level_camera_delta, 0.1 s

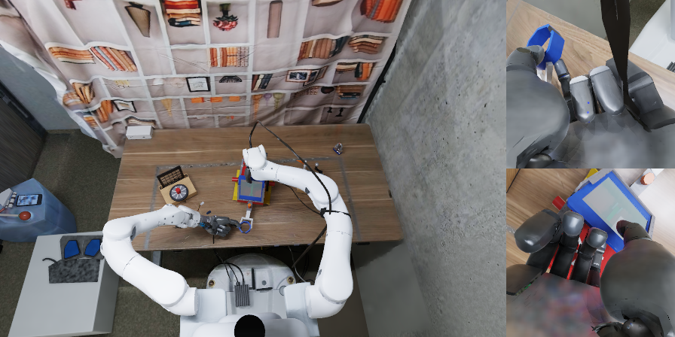R -5 1247 675, 11 90 -42, -24 -39 -89, 17, tips -45 -145 237, -43 -170 235, -11 -127 173, 11 -126 167, 23 -134 140. L -59 1340 476, 92 0 -40, 0 100 2, 16, tips -69 151 218, -68 177 220, -32 149 128, -13 151 125, 2 165 111. Camera 1419, 0 86 51, 100 0 0

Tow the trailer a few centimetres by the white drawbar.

R499486505500500500503t500499500i500501500m500500500 L500500500500500500484i500500500m500500500l500500500
